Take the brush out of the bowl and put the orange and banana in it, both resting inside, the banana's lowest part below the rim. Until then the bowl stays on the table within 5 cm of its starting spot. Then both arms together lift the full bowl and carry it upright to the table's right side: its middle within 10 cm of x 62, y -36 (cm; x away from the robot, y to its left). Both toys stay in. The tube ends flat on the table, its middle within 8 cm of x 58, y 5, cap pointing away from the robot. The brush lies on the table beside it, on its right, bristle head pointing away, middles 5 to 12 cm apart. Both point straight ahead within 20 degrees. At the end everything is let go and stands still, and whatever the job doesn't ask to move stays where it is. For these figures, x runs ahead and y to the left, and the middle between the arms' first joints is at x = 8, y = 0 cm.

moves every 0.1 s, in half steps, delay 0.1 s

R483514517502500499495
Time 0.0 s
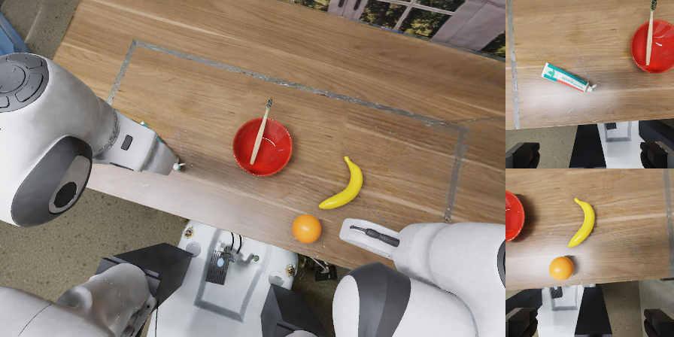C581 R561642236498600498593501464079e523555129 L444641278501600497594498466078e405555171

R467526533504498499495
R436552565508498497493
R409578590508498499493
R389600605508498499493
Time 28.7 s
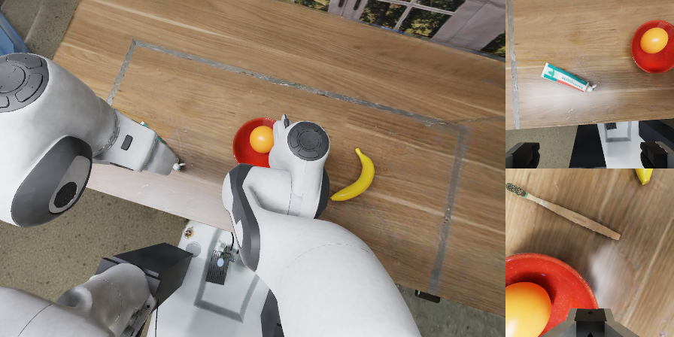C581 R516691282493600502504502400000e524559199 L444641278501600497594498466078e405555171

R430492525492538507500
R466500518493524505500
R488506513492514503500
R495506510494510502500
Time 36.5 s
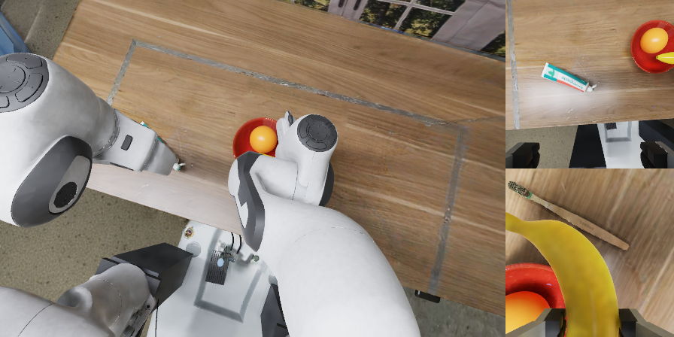C581 R519694284492600499510500400036e523561202 L444641278501600497594498466078e405555171

R404470511497552503500
R450478507499536503500
R482486504498524501500
R504490501498514501500
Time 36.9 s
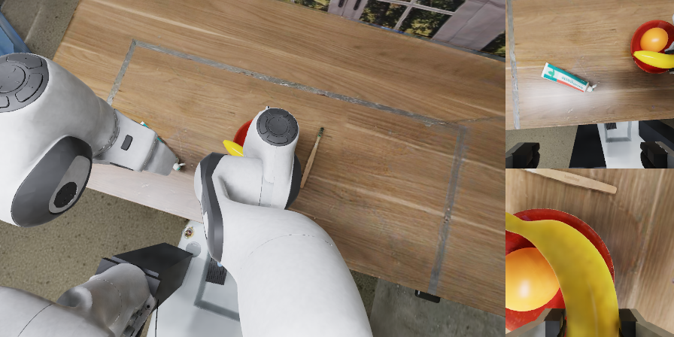C581 R503691286490599500489499401036e518561201 L444641278501600497594498466078e405555171

R511492500500510500500
R511492500500508500500
R511492500500508500500
R509492501500506500500
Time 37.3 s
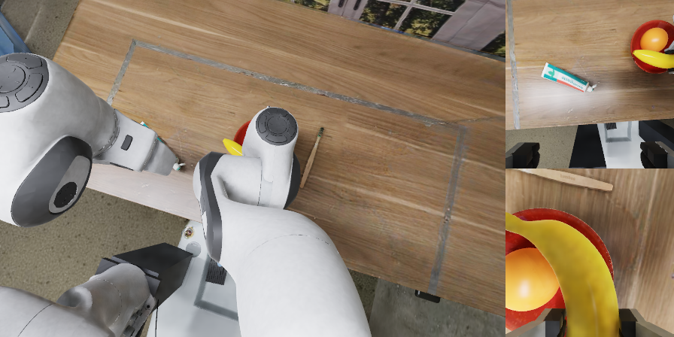C581 R503690286490599500485498401036e518561201 L444641278501600497594498466078e405555171

R506492500
R504492499
R501492497
R499494496
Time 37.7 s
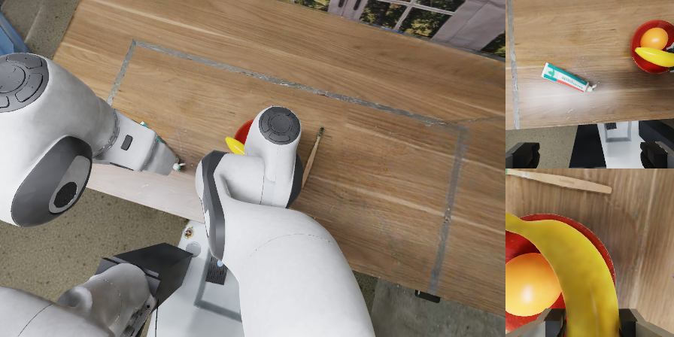C581 R504690286489599500482498402036e519561201 L444641278501600497594498466078e405555171

R499496496
R501498496
R501500496
R501502496
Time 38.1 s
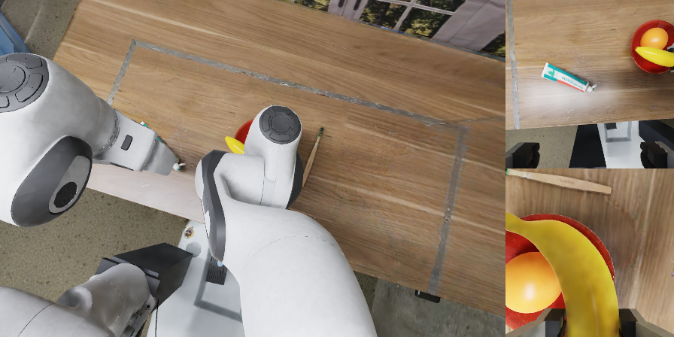C581 R504689286489599500482498402036e519561200 L444641278501600497594498466078e405555171

R501502496
R501502496
hold
hold
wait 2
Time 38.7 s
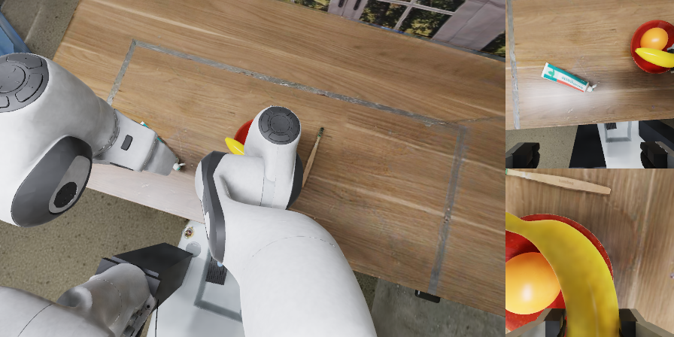C581 R504690286490599499483498402036e519561200 L444641278501600497594498466078e405555171

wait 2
R499522498
R501544496
R499562496
R499576503
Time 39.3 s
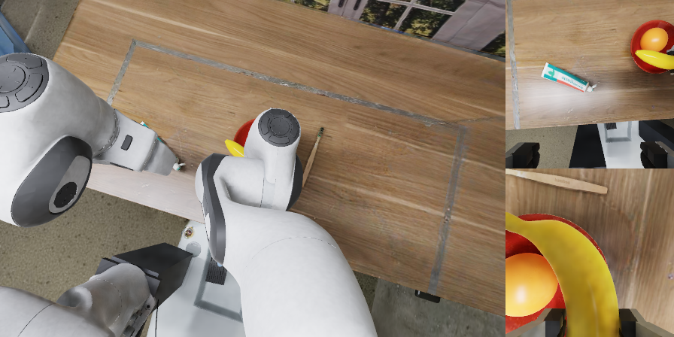C581 R504691284490599499483497402036e519561201 L444641278501600497594498466078e405555171

R499574509
R500566513
R499546515
R500530519
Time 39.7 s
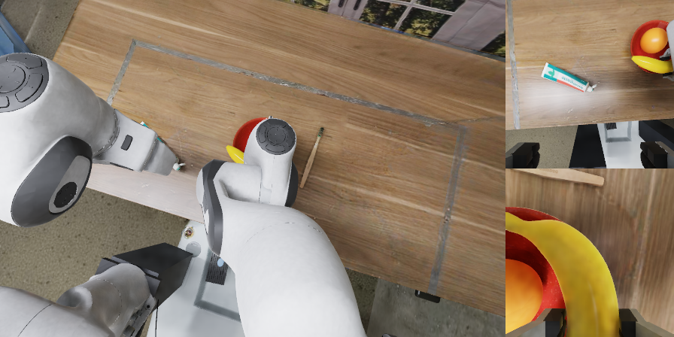C581 R504699283491600498482496402036e517564205 L444641278501600497594498466078e405555171

R499520520505498502514
R497516522505498502514
R497516520505498502510
R497516520
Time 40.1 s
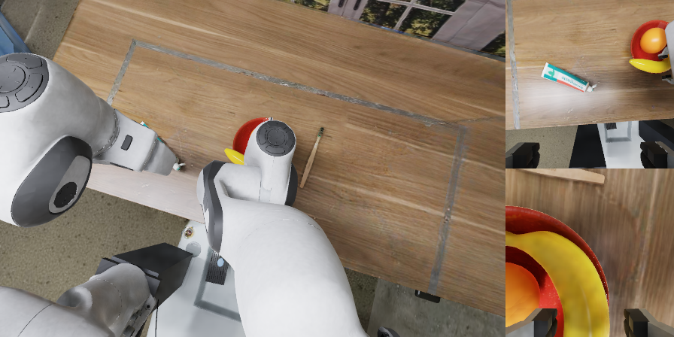C581 R504700283491600499482497402050e517565206 L444641278501600497594498466078e405555171

R498516518
R498514513
R501484508 L512516509499500496495
R503452503 L526532518497500491495
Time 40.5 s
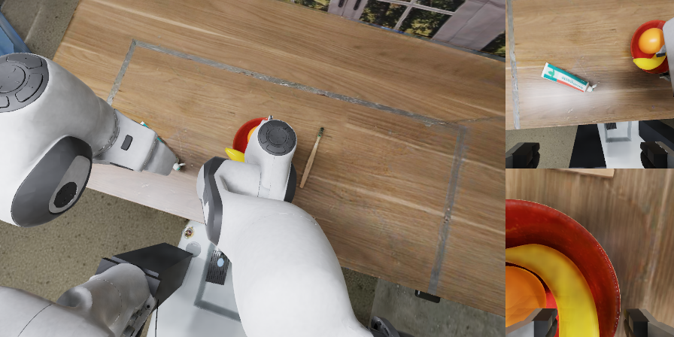C581 R504702285490599500482498402050e517566207 L444641278501600497594498466076e405555172

R515402501501490504495 L549564538495500480493
R528360496502480506495 L570590554492500473493
R545378490508454512493 L586614567489500470495
R560414485517432517493 L591628576487500469493
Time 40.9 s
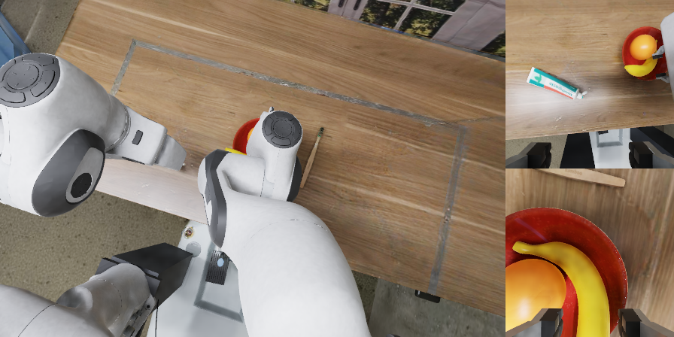C581 R505693289487599503488501401041e519563204 L450648282511599496594489467061e407552180

R567462478519424519495 L595634583486500467493
R553490470514438514496 L570598571490502478493
R550504474518434515493 L569598575493502479493
R541506479522432515495 L576600581493502475493
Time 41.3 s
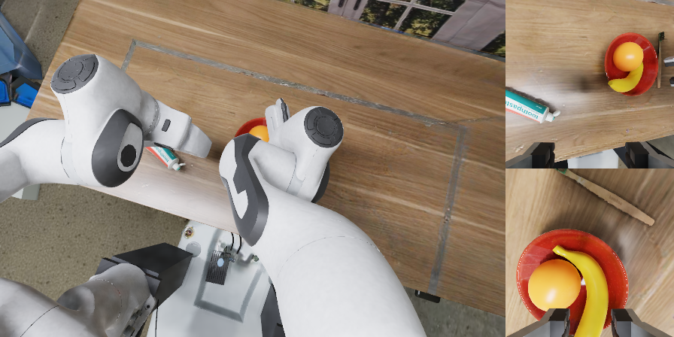C581 R514686290478597507521512403025e525559200 L462665289526596489591472469047e414549203

R531502480522442513506 L560576568497502480493
R540506486526436514500 L564592573495502480493
R543510489530432513500 L570600577496500478493
R534508488525446510500 L557578565498500482496
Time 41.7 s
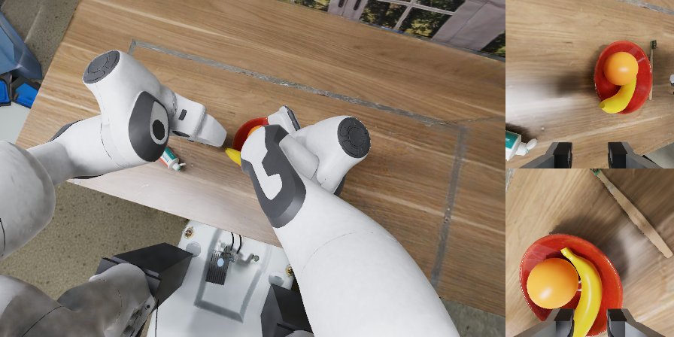C581 R520688290468594511549526417024e530560201 L471676296538591485587459471031e424551219

R539510490527440511500 L560590568498502482493
R540510494534432513500 L558582562498502484500
R544512499541424515500 L559576558498502482500
R541510502537434514500 L543556544498502488500
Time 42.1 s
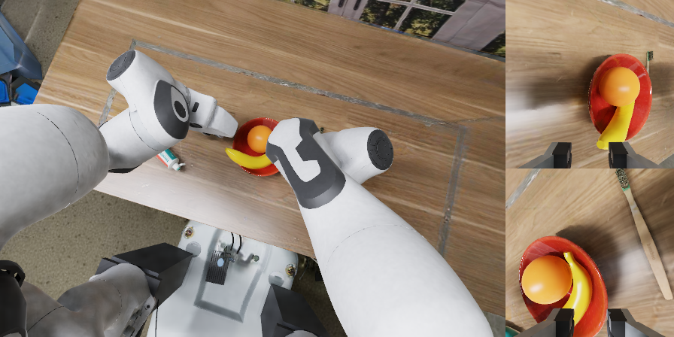C581 R527691289460590516570541442024e534561203 L479686302546587484583451472028e433557232

R536506504533444514500 L527536533497502492500
R516500503520464510500 L513518525500502494500
R501496502511478507500 L509506518500502494500
R489492500504488505500 L507502514
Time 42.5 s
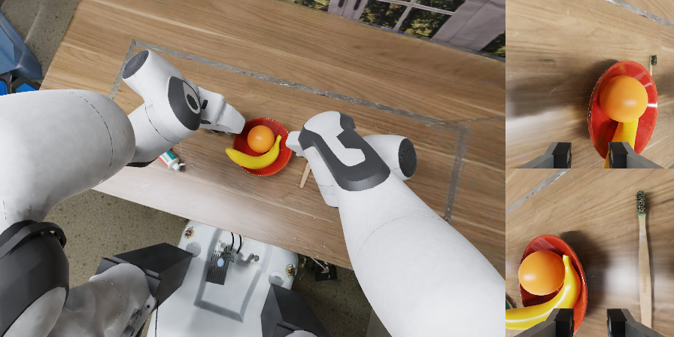C581 R534693290452586518580551468024e539562205 L482692306548586483581449472028e437561239

R485490499502492506500 L506504511
R486490496500496506500 L505506509
R492490494499496504500 L502506506
R496492495 L501506504
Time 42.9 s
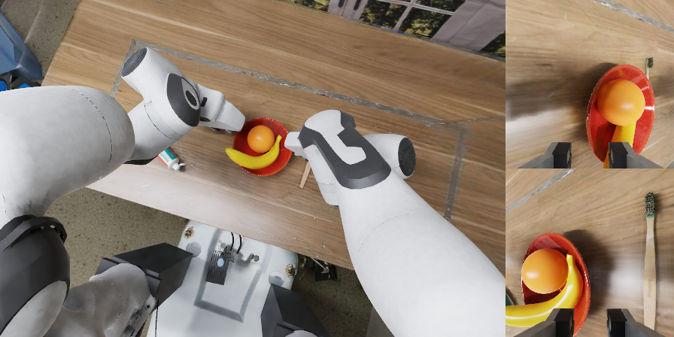C581 R533693290451585518581552472024e540563206 L483691307550585482580447472028e437561240

R499492496
R501492496
R501494497
R501494496
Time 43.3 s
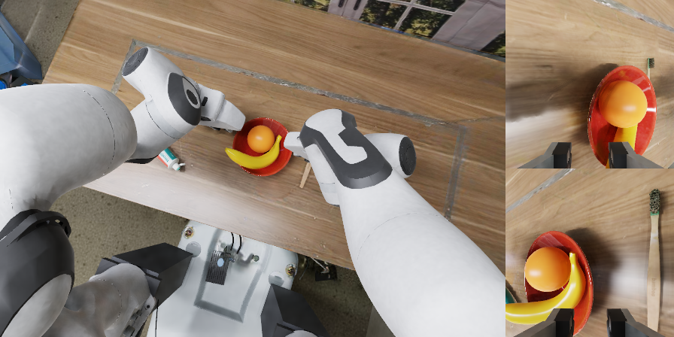C581 R533692290450585518580553473024e540563206 L483692307550585482580447472028e437562241

R501494496
R501494496
R501496496
R502498495
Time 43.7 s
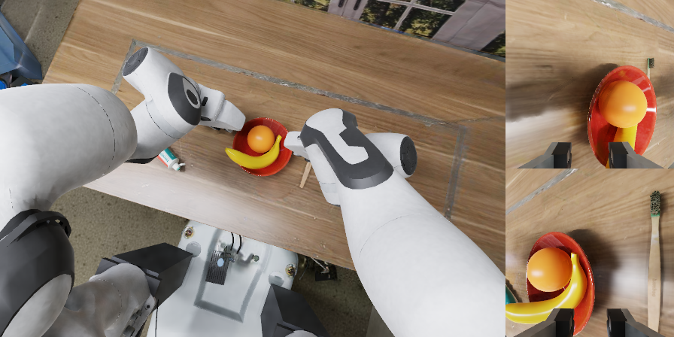C581 R533692290449584518580554473024e540563206 L483692307550585482580447472028e437562241

R502500493
R502502493
R502502493
R502502495
hold
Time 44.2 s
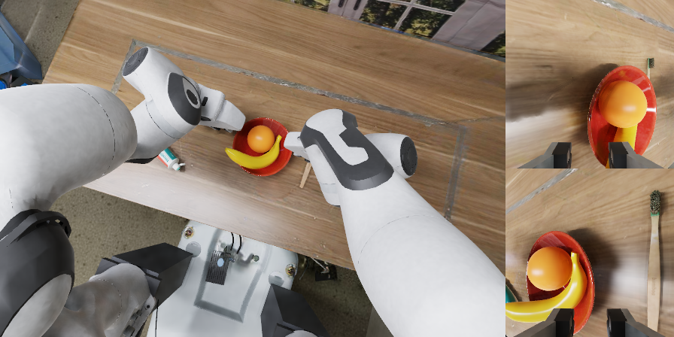C581 R533692290450585518580553473024e540562205 L483692307550585482580447472028e437562241

hold
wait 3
R491516505 L509514497
R483532510 L520528495
R472548516 L530546494
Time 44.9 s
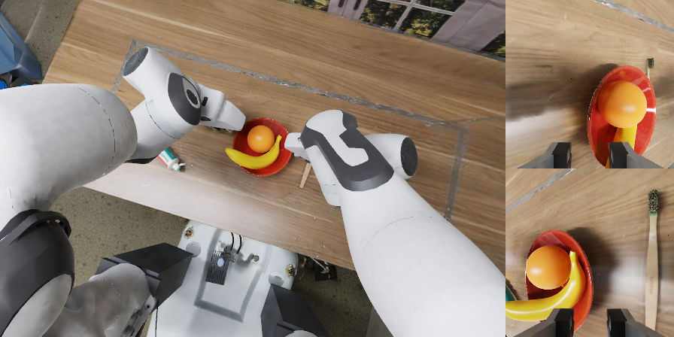C581 R533692289450585517580553473024e540562205 L484692307551584482580446472028e437562241

R467560520 L532560495
R469562526 L528560501
R473560533 L525558506
R476554534 L524552506504500505500
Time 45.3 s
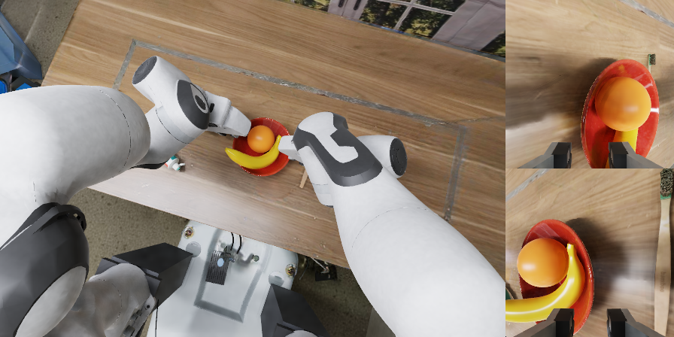C581 R529697289449585515580553473024e539564208 L487697305552583481579445473028e440564243

R480548533504504499500 L522544507504500505500
R482544532506504498500 L520540508506500504500
R485538531506504498500 L516532509506500504500
R487536528506504498500 L513532508506500504500
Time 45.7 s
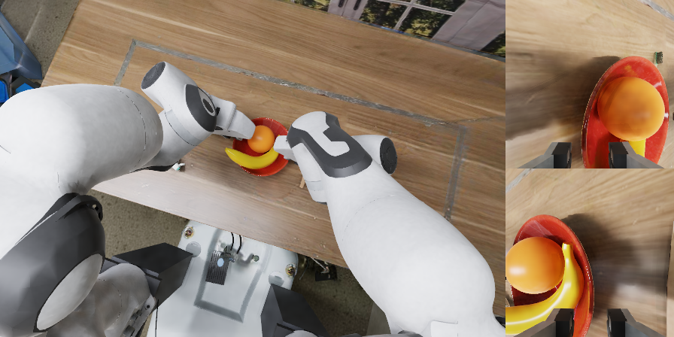C581 R527701290449585514580553472024e539567212 L490702304552583481579445473028e442567246

R487536528506504498500 L513532506
R484536527506504498500 L515532505
R484536527506504498500 L515532505
R486532526506502498500 L513528506
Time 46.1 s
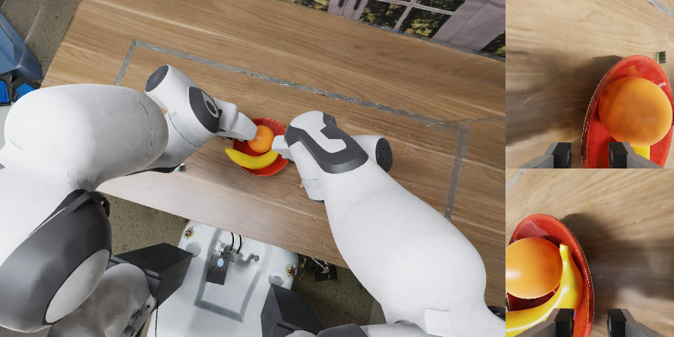C581 R526703290449585515580553472024e539568213 L491704304552583481579445473028e443568247

R490528525506502498500 L509524507
R492524524506504498500 L507520508
R494522524506504498500 L507518508
R493522522506504498495 L506514506503500503495
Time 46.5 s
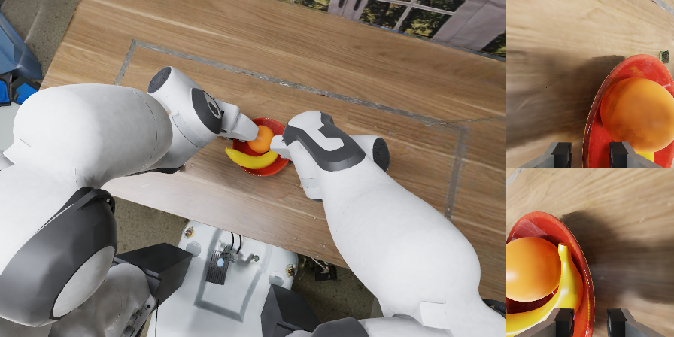C581 R525704291449585515580553472024e539569214 L491705304551584482579446472028e444569248

R493522522506504498495 L505510502501500502495
R493520517504502499493 L501506502501500502493
R496516512502500499494 L499502503500500500493
R499508509502500499494 L498498501500500500495
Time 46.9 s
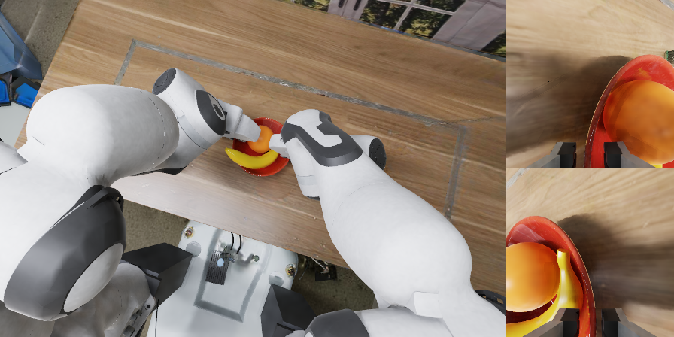C581 R524706293449585517580553472011e539571216 L492707305550585482580447472015e445570249

R501502504500500500495 L498496501500500500495
R500500500500500500495 L498496501500500500494
R501500497500500500495 L497496499500500500495
R499498496500500500495 L499496498500500500495
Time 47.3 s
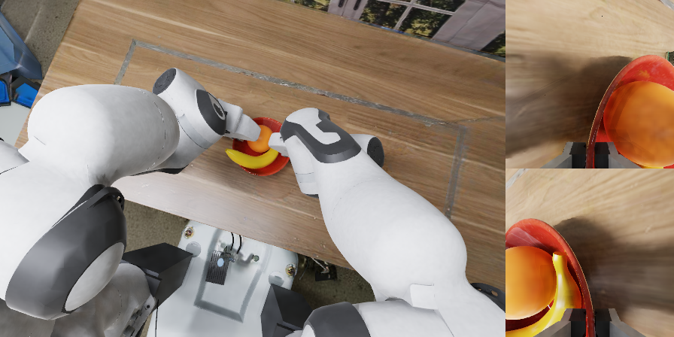C581 R524707294450585518580553473006e539572217 L492707305550585483580447472006e445571249

R499498496500500500506 L499496498500500500495
L499496498500500500506
hold
hold
hold
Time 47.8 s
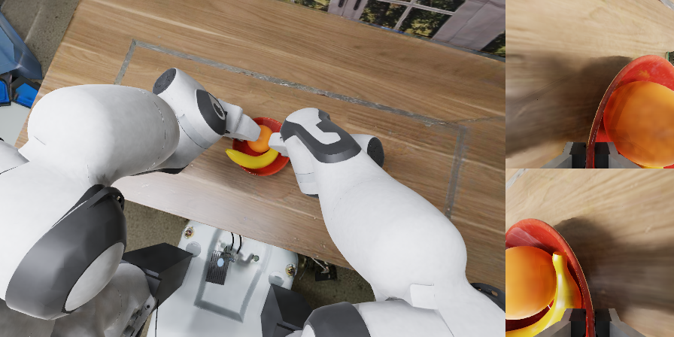C581 R524707294450585518580553473006e539572217 L492707305550585483580447472006e445571249

hold
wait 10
R501478497 L500478500
R502458499 L500460500
R506430498 L504434499
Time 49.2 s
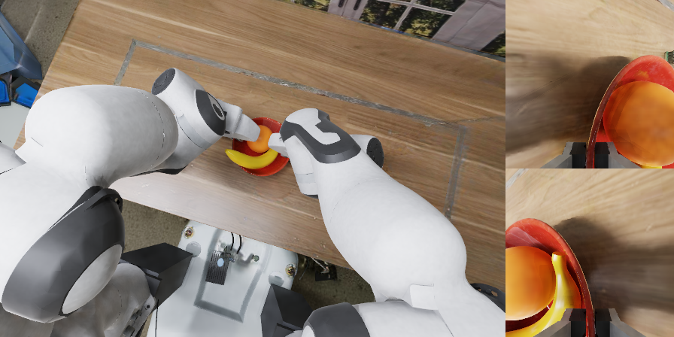C581 R524706294450584518580554473006e539571216 L492706305550585483580447472006e444570248

R511410494 L509414497
R529402487 L528406488
R546400479494500502500 L544406480
R567422474492500503500 L567428474494498500500
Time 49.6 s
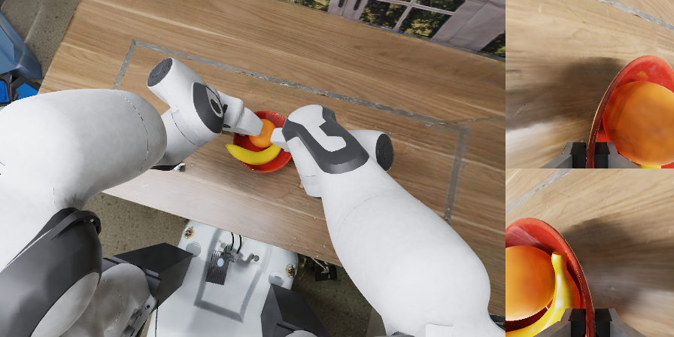C581 R526696295451585520581553474007e539566210 L494695306551585485580447470005e442565242

R582442469492500503500 L582450469494500502500
R574464469491500503500 L575474471492500503500
R579480472491500503500 L580492474493500505500
R585488476492500503500 L584504481495500504500
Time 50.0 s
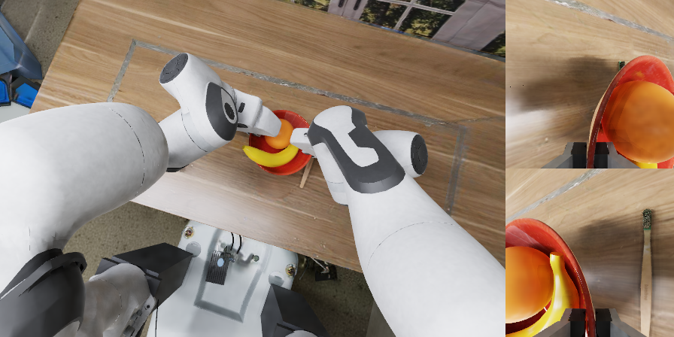C581 R537688291450584520580553474007e541561203 L505686302552584484579446471005e442561236

R582492481 L582510486
R589492481496500501506 L589514487
R595492481 L596518489
R590492485 L590518491
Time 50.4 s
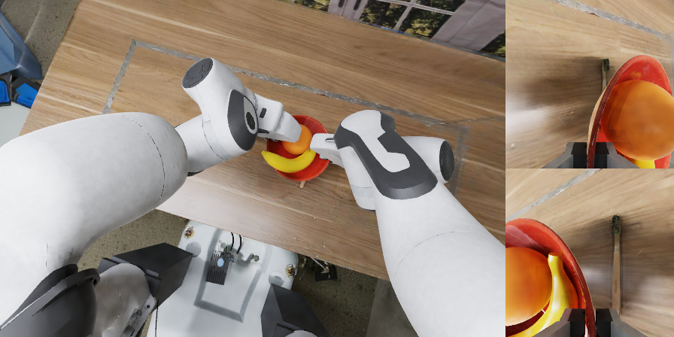C581 R548688288450584519580553473008e544561202 L516685299551584483579446471004e445562235

R596492485 L595518492
R599492486 L599518492
R592492491 L592518495
R597492491 L596520496
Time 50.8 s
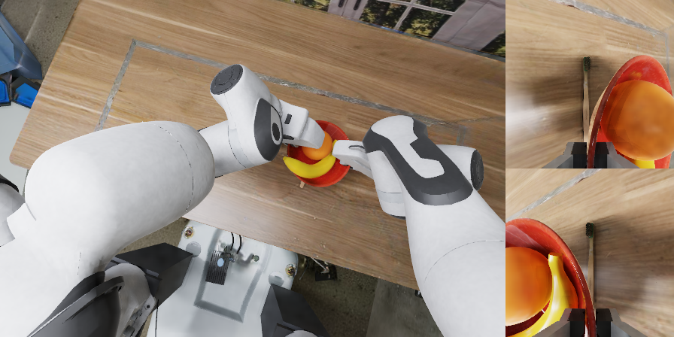C581 R561687284451585520580553472008e547561201 L529684295551584483579446470004e450564236

R598496490494496502500 L598520495
R593498492494496502500 L592522497
R597500493495496504500 L597526497
R601502492495496504500 L601528496
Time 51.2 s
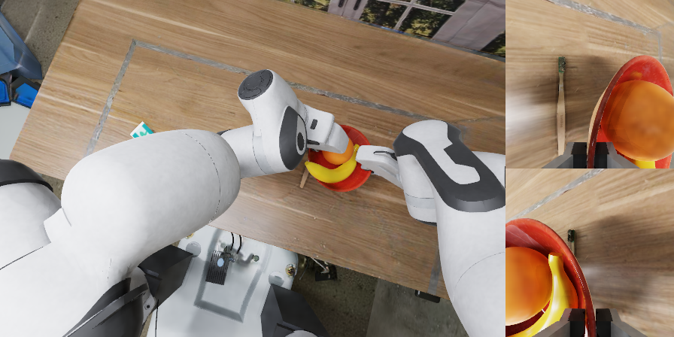C581 R573686281451585520580553472008e551561200 L541683292551584482579446470004e455567236

R594504494495496504500 L593528499
R599504492495496504500 L599528497
R601504492494496502500 L601528496
R595502494494496502500 L594528496
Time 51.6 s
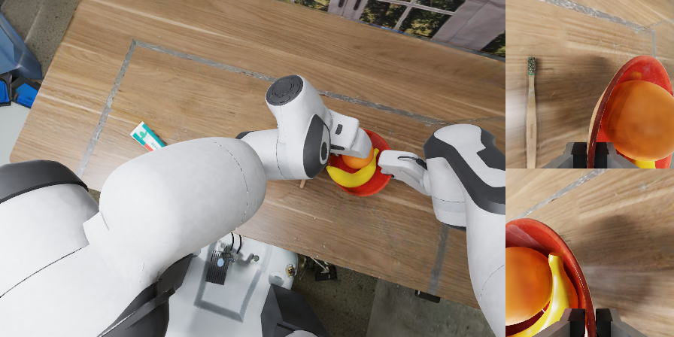C581 R585686279451585520580553472008e555562201 L553683290551584482579446470004e460571236

R601502492494496502500 L601528496
R605502490494496502500 L604528495
R597504491494496502500 L596528496
R600510490495496504500 L600536494
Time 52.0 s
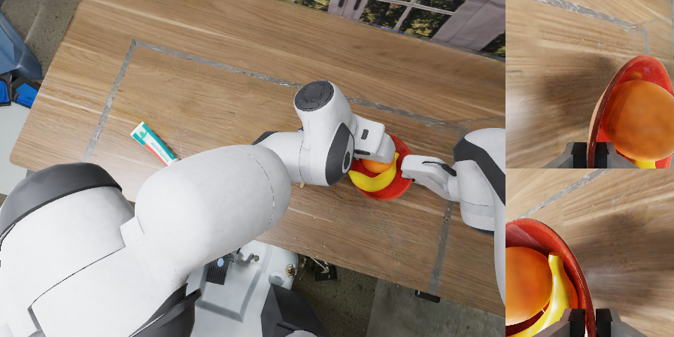C581 R598686276451585520580553472008e560565201 L566683287551584482579446470004e466576236

R602516489495496504500 L602542493
R591518493494496502500 L590544498
R587538493494494502500 L587564499
R577552496492494503500 L577578502
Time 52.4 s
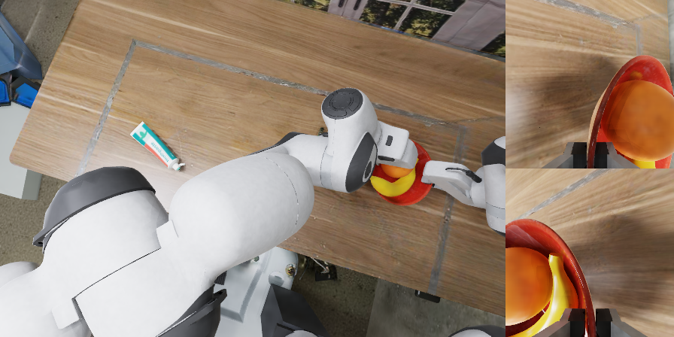C581 R610688274451585521580553472008e565568203 L578685284551584482579446471004e472582236

R563552499492494503500 L561576506
R547556500492496503500 L547582507
R537554502495496504500 L536580511
R529550504495496504500 L529574511
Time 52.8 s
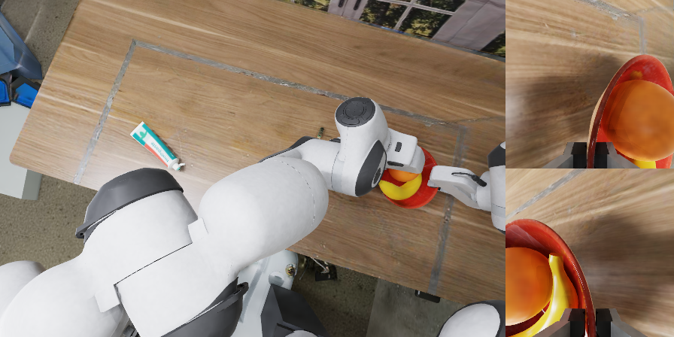C581 R617695272451585520580553472008e570574207 L584692283550584481579446471004e477589237

R525544504 L526568512
R521538505 L522562513
R519532506 L518554515
R517526507 L516550515
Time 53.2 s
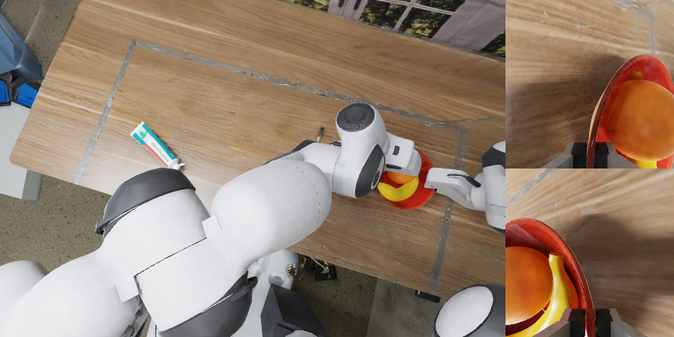C581 R618701272450585518580553472008e572578209 L586699283550585481580447471005e479594238

R515524507 L516548515
R515522505 L515546514
R515524505 L514548514
R512520504 L514542514
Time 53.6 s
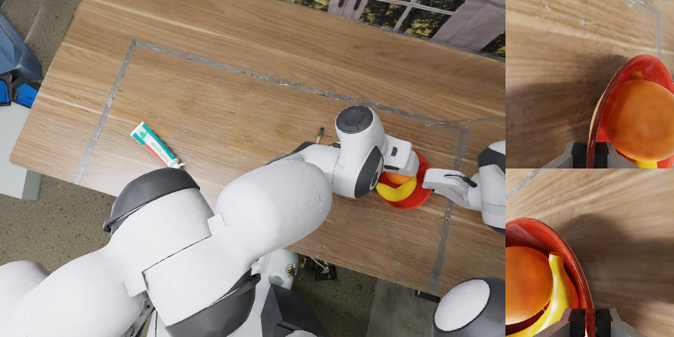C581 R619704272450585518580553472008e573580211 L586702283549585481580447471005e480596238

R513514506 L514538514
R513508506 L514532514
R513504506 L514528514
R512502504 L514526514
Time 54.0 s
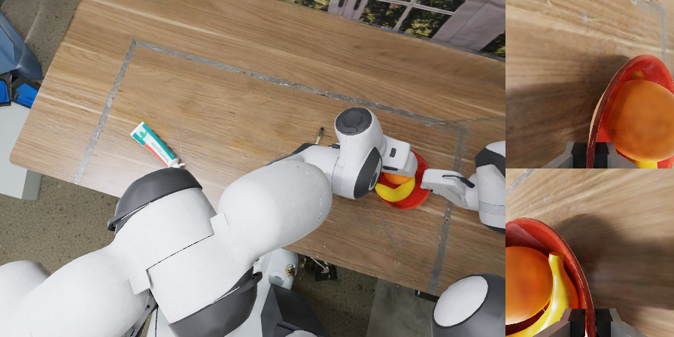C581 R619706272450585517580553472007e574581211 L586704283549585482580447472005e481598239

R512504504 L513526512
R510504503 L510526511
R505502502 L506520511
L503512508
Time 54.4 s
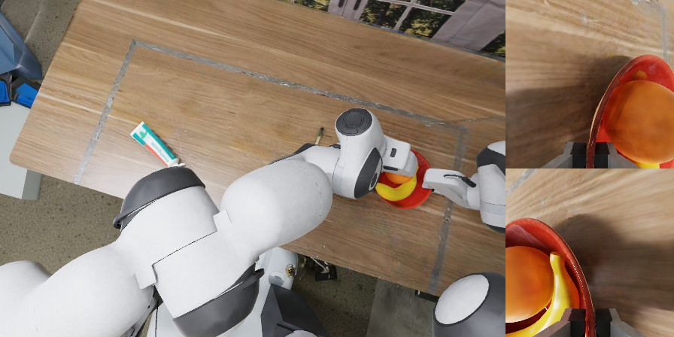C581 R620707273450585518580553472007e575582212 L588706284550585482580447471005e481600239

R500496500 L500504506
R499498496
R498500494
R498500494
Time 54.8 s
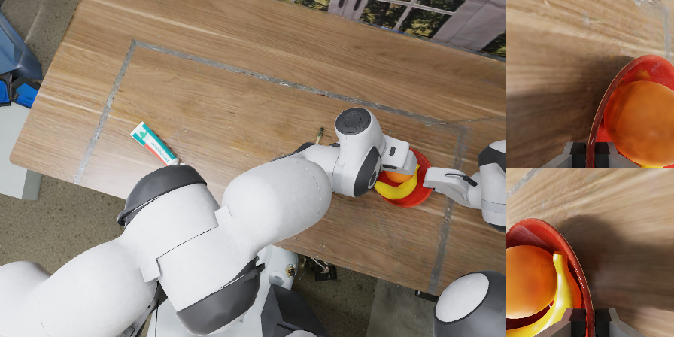C581 R620707274450584518580554473006e575582212 L588707285550585482580447471006e482602240

R498500494
R498500494
R498500494
R499500496
R499500496
R499500496
R499500496
R499500496497500499520 L497498499500498500519
R499500496497500499520 L497498499500500500519
